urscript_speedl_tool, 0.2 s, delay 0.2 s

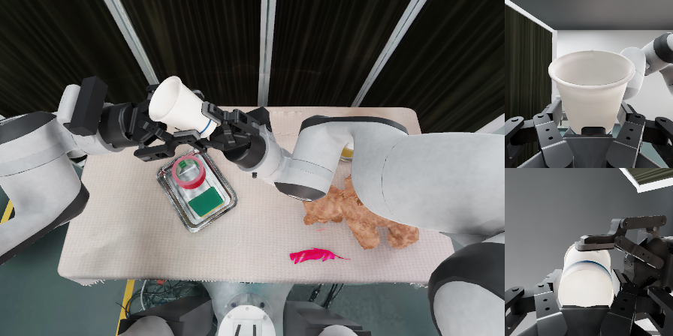R -96 378 236, -58 -82 1, -82 58 1, 58. L -98 377 240, 96 -27 -1, -1 0 -100, 64. Camera 846, -1 93 36, 100 1 0

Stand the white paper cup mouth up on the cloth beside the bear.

speedl(in_tool([0.000, 0.000, 0.000, 0.00, 0.00, 0.00]), a=5) # right
rq_move(82) # right
speedl(in_tool([0.048, 0.000, -0.019, 0.00, 0.00, 0.00]), a=5) # left
rq_move(63) # left
